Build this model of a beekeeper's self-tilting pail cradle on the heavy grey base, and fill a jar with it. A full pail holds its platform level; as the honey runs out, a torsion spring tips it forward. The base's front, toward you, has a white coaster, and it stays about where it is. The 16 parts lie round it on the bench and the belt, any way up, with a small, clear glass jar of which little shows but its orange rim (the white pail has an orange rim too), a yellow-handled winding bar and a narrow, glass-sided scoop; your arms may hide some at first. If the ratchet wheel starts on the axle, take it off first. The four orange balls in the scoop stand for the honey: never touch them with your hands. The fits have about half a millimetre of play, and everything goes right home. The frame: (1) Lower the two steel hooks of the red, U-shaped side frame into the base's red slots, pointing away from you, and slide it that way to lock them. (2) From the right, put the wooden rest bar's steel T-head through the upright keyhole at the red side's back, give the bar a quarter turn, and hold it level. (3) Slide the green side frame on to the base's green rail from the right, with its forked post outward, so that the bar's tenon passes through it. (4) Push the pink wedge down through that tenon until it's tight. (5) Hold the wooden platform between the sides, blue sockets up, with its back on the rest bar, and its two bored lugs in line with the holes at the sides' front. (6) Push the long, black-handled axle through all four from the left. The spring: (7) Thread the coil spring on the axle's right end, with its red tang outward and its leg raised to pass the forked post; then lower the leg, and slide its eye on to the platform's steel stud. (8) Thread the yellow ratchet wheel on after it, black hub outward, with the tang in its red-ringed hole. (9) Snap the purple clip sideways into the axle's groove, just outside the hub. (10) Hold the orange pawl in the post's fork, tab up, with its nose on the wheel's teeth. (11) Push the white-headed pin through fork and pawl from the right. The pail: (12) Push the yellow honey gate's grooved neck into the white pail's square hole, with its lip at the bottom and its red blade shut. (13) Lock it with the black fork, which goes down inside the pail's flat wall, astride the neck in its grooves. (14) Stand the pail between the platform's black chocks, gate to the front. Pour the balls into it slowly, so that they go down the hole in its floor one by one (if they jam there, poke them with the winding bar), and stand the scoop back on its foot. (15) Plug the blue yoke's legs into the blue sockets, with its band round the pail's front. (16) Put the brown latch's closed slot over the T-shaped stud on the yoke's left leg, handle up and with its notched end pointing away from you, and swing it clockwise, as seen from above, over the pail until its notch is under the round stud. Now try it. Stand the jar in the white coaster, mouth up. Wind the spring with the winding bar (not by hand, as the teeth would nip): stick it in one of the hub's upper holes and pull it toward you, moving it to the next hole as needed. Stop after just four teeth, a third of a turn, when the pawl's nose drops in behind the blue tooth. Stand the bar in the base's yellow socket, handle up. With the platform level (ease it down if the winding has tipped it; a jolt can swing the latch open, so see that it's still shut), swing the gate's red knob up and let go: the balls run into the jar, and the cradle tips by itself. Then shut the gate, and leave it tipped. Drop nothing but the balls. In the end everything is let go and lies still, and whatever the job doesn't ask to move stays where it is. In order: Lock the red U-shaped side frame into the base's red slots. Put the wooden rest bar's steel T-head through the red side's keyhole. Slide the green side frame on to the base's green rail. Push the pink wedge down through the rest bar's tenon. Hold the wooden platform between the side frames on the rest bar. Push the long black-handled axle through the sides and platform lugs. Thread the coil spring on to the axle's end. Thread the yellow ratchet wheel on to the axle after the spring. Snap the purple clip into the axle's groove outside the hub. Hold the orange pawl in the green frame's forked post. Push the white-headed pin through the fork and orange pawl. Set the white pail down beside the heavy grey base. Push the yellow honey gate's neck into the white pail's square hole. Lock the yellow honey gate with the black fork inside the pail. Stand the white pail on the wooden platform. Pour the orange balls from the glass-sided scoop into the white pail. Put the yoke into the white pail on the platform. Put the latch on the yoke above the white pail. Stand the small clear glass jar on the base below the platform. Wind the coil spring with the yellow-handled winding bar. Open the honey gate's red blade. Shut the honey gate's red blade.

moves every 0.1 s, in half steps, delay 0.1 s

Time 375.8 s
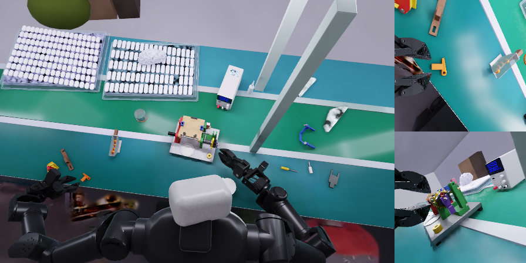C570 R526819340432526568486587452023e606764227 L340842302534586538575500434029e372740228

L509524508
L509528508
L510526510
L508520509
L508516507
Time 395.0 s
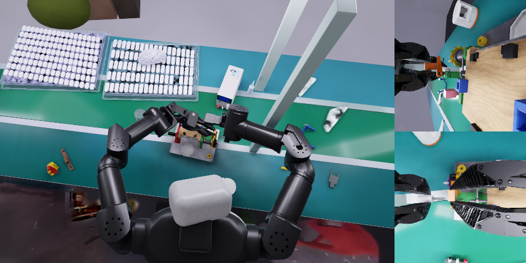C570 R536820359499600501523500597015e584721307 L520807359583550476522510597016e422738311

R499494511e488496504
R504500505
hold
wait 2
L500500500499498506490
L503502500500498510490
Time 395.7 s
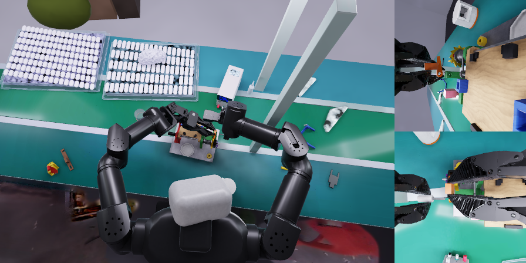C570 R535819360500600501523499597015e582720308 L520808359583551476521510597016e422737311

L502502499502500506490
L499506498
L499510498
L497506500
hold
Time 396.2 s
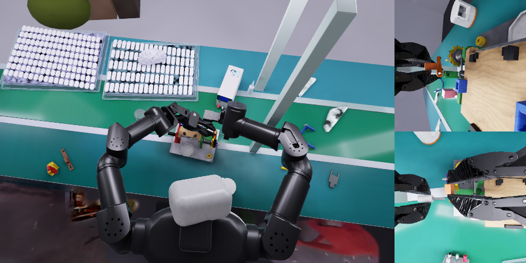C570 R536820360500600501523499597015e582720308 L520809359582553477521510597016e422736311

hold
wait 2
L499504498
L500506500
L500508500
L500508500
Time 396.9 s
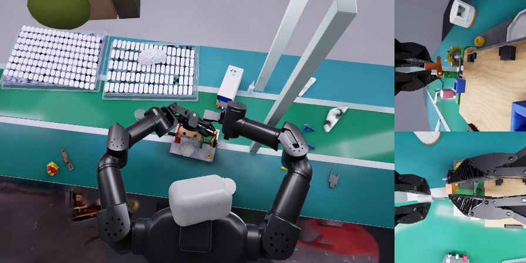C570 R536820360500600501523499597015e582720308 L520809359582553477521510597016e422737311

L500510500
L499510498
L499512498
L499516498
L499516498
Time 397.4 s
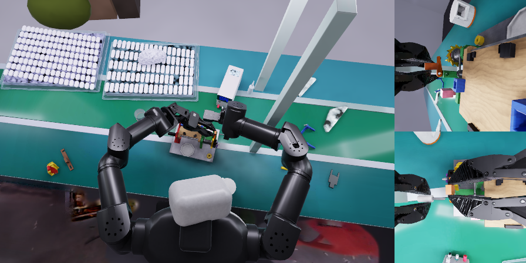C570 R536820360500600501523499597015e582720308 L520809359582552477522509597016e423737311

L496516498
L495516497
L495516497
L495516497
L495516497
L495516497
L495516497
L495516497
L495516497
L495516497
L495516497
L495516497
L495516497
L496508498
L494502499
L496502498
L499504498500502503490
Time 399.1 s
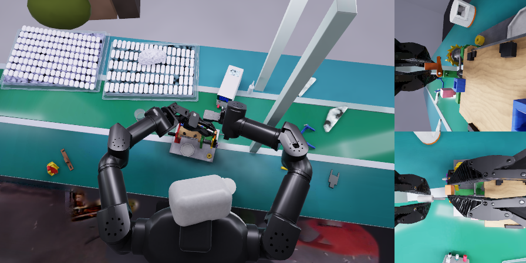C570 R536820360500600501523499597015e582720308 L520809359582553477521510597016e423737311

L500504497498500501490
L500504497498496501490
L497504497
L493504495500502500490
L493504498
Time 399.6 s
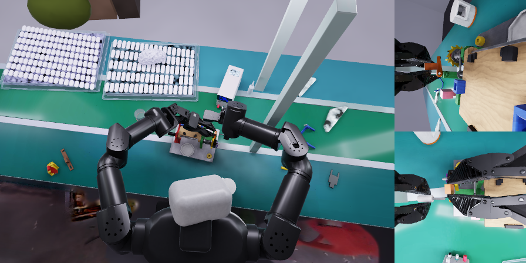C570 R536820360500600501523499597015e582720308 L520809359582553477521510597016e422737311

L494506502500502503490
L497504503500498503490
L498506504500494503490
L498506504500498500490
L498506504
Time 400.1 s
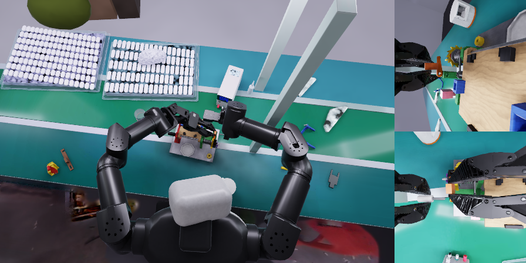C570 R536820360500600501523499597015e582720308 L520809359582553477521510597016e422737311

L498506501
L499506498
L497506497
L497506497
L497506497
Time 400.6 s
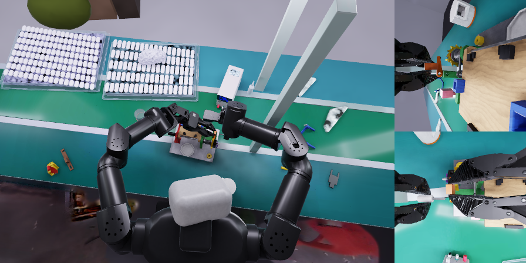C570 R536820360500600501523499597015e582720308 L520809359582553477521509597016e422737311

L499506498
L499506498
L499506498
L499506498
L499506498
L499506498
L499506498
L499506498
L499506498
L499506498
L498504501
L498502504
L501502504498502501490
L504502502498506501490
L503502497500498500490
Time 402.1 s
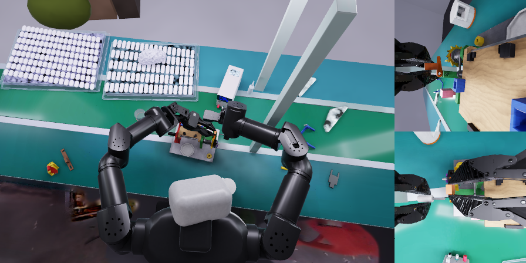C570 R536820360500600501523499597015e582720308 L520809359581553475523510597016e423737311

L503504495501490502490
L497502493500492500490
L494502492498502501490
L492504493
L495504497500504500490
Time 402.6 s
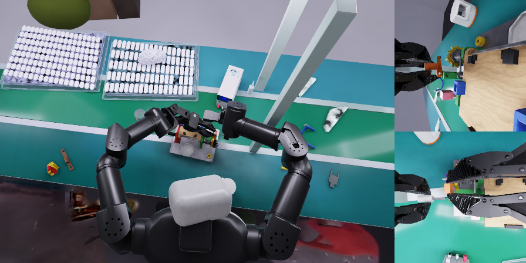C570 R536820360500600501523499597015e582720308 L520809359582553478520510597016e422737311

L492504499
L491504502500506500490
L491504502
L497504505501496502490
L498504507501488502490
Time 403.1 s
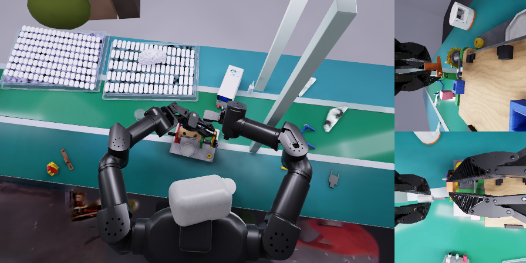C570 R536820360500600501523499597015e582720308 L519809358581553475523510597016e423737311

L498504507500494503490
L498504507498502501490
L498504504
L497506500
L497506500
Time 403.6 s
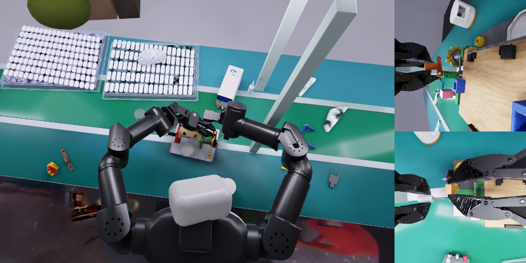C570 R536820360500600501523499597015e582720308 L520809359582553476521510597016e423737311

L496506498
L496504498
L496506498
L496506498
L496504498
L496504498
L496506498
L496506498
L496504498
L496504498
L496506498
L496506498
L497492500
L497480500
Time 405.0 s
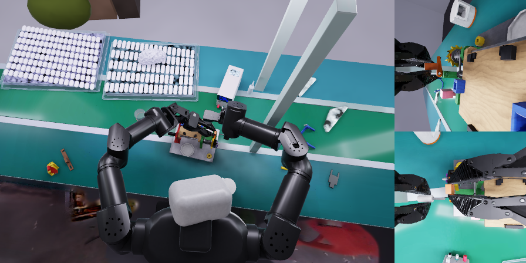C570 R536820360500600501523499597015e582720308 L520809359582553477521510597016e422737311

L498482501
L502486506
L503492503
L503492503
L503492503
L503492503
L503492503
L503492503
L503492503
L503494503
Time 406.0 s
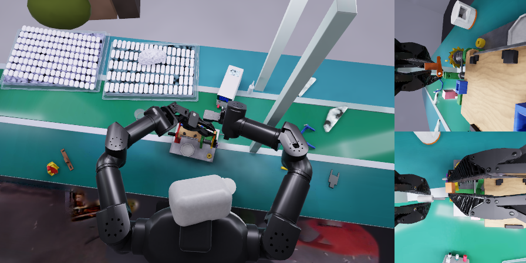C570 R536820360500600501523499597015e582720308 L519808359581554476521511597016e421735312

L501494502
L501496502
L501496502
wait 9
L498500501500502497490
L500500503499504496490
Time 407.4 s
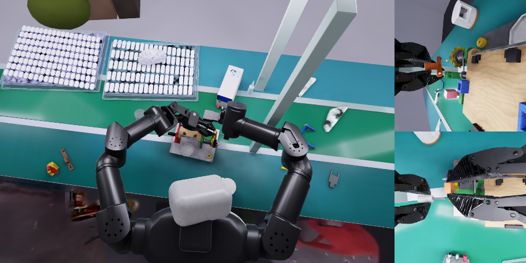C570 R536820360500600501523499597015e582720308 L520807359582552476522510597016e421735312

L498508501
L502510499
L502510499
L503508497
L502506496
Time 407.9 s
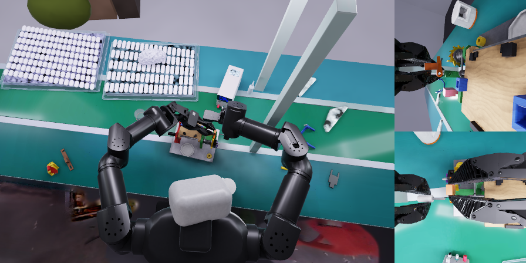C570 R536820360500600501523499597015e582720308 L519808360582551475522510597016e423737311

L500504497
hold
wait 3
L500506497
L500508497
L500506497
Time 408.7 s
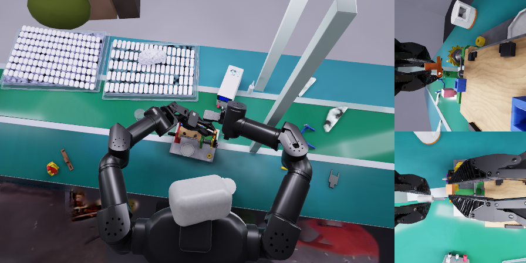C570 R536820360500600501523499597015e582720308 L520809359582551475523510597016e423737311

L502506499
L502508499
L500508497
L499510498
L499512498
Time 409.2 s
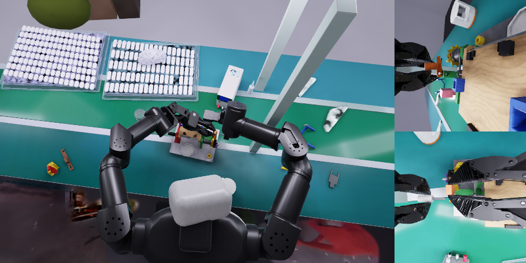C570 R536820360500600501523499597015e582720308 L520809359582551475523510597016e424738311

L497514497
L496512495
L496512495
L496512495
L496512495
L496512495
L496512495
L496512495
L496512495
L496512495
L496512495
L496512495
L496512495
L496512495
L496506498
L494502499
L496502498498502501490
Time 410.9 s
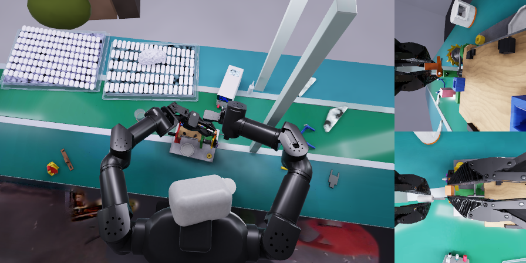C570 R536820360500600501523499597015e582720308 L520809360583551475523510597016e425738311

L497502497
L500504497
L501504494500496500490
L499504496
L494504492498502501490
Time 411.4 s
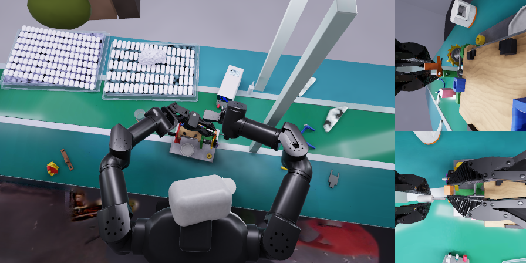C570 R536820360500600501523499597015e582720308 L520809359583551476522510597016e424738311

L492504496
L492504499498504501490
L494504502500500500490
L498506504501494502490
L498506504501496502490
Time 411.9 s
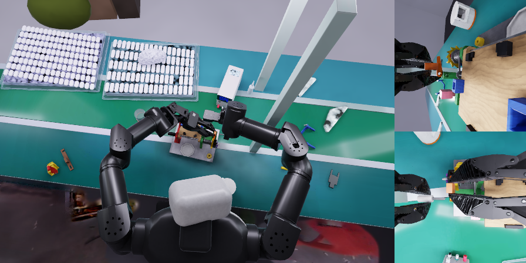C570 R536820360500600501523499597015e582720308 L520809359583550475523510597016e424739311

L497504503498502501490
L497506500
L499506498
L497506497
L497506497
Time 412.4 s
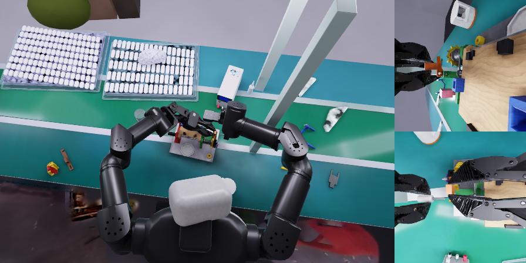C570 R536820360500600501523499597015e582720308 L520809359583550475523510597016e425739311

L496506498
L496506498
L496506498
L496506498
L496506498
L496506498
L496506498
L497504497
L497504497
L496504498
L496506498
L498504501
L498502504
L500502503500502503490
L503502500501504502490
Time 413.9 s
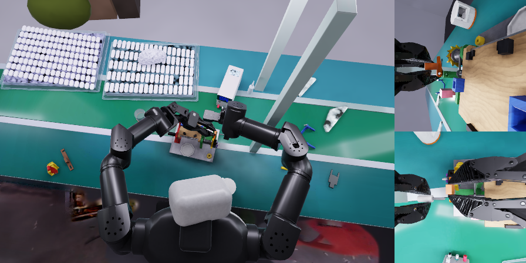C570 R536820360500600501523499597015e582720308 L520809359582550474524511597016e425739311

L503502497501498502490
L503504495500490500490
L499502493498494501490
L495502491
L494504492500506500490
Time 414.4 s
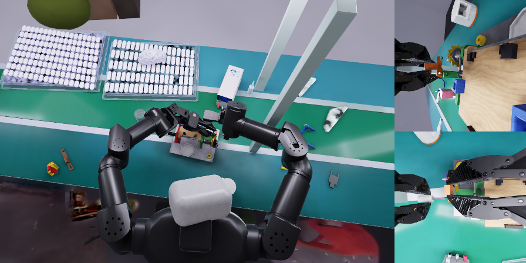C570 R536820360500600501523499597015e582720308 L520809359583551477521510597016e423738311

L493504495
L496504501501504502490
L494504502500504503490
L494504502
L494504505501496502490
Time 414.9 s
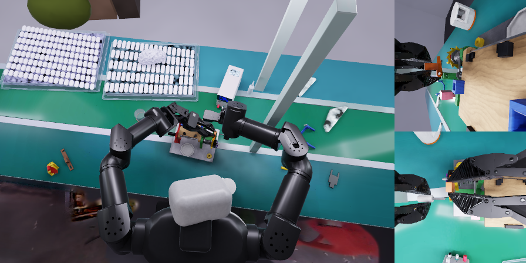C570 R536820360500600501523499597015e582720308 L520809358582551473525511596016e424738311

L496504508501490502490
L496504508500496500490
L498504507498502501490
L500506503
L500506500
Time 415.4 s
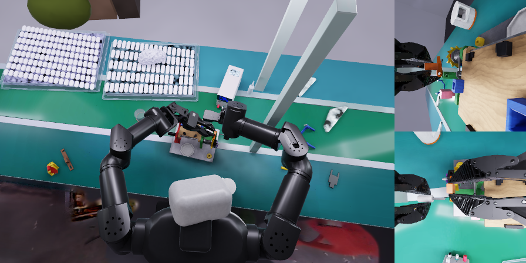C570 R536820360500600501523499597015e582720308 L520809359582550474524511597016e424739311

L499506498
L499504498
L499504498
L497506500
L497506500
L499504498
L499504498
L497506500
L497506500
L499504498
L499504498
L497506500
L497506500
L499492498
L500480500
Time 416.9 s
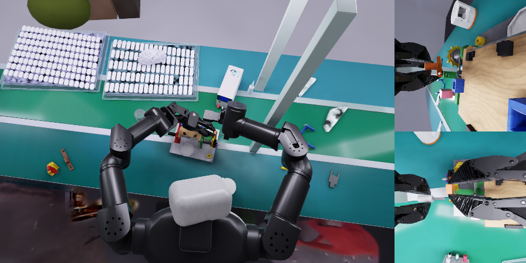C570 R536820360500600501523499597015e582720308 L520809359583550475523511597016e424738311

L500478500
L504480505
L505486503
L504490505
L504490505
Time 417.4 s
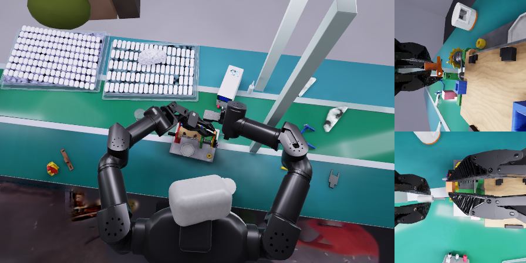C570 R536820360500600501523499597015e582720308 L519808358582552474523512597016e423737311

L504490505
L505488503
L505488503
L505490503
L504490502
L504490502
L504490505
L504490505
L504490505
L505490503
L505490503
L505492503503500500490
L505496503503500503490
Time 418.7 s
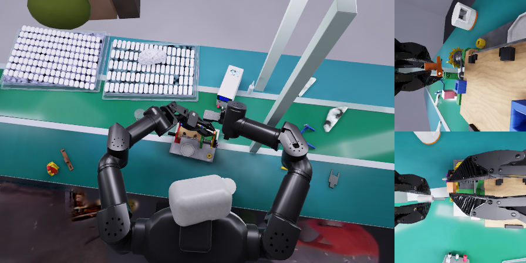C570 R536820360500600501523499597015e582720308 L519808359582552475523511597016e423737311

L504498502
L504500502
L504502502
L501504502
hold
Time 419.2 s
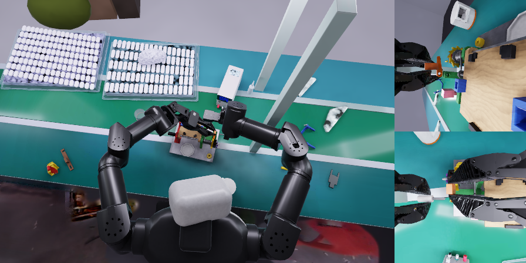C570 R536820360500600501523499597015e582720308 L519809359581553475522511597016e423736312

L503498500
L504496502
L503496500
L503494500
L503494500
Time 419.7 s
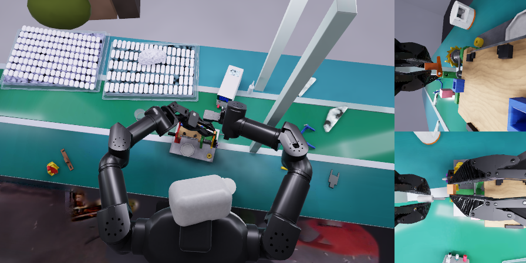C570 R536820360500600501523499597015e582720308 L519809359581553475522511597016e424737312

L503496500
L503496500
L503494500
L503494500
L503496500
L501496502
L503496503
L503496503
L503494500
L504498499
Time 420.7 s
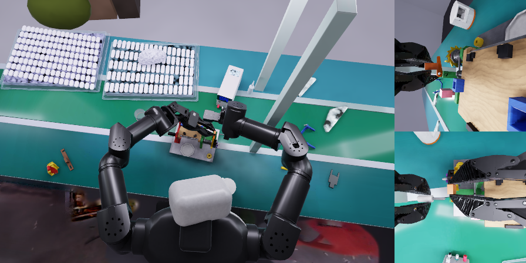C570 R536820360500600501523499597015e582720308 L519809359581553475522511597016e424737312

L503500500
L504502502
L506502501
L506502501
L504500499
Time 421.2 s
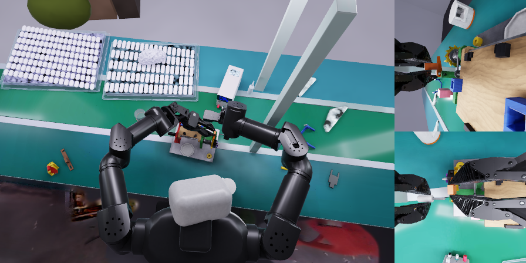C570 R536820360500600501523499597015e582720308 L519811359581553475522511597016e424738312

L504502499
L506502501
L506502501
L506498498
L506496498
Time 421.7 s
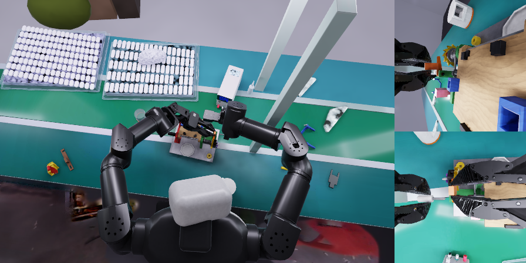C570 R536820360500600501523499597015e582720308 L519812360581553475522511597016e425739311

L506496498
L504496499
L504496499
L504494499
L504494499
L504494499
L504494499
L504494499
L504496499
L503496500
L503496500
L503500500
L503502500
L503504500
L503506500
L504508499
L503508497
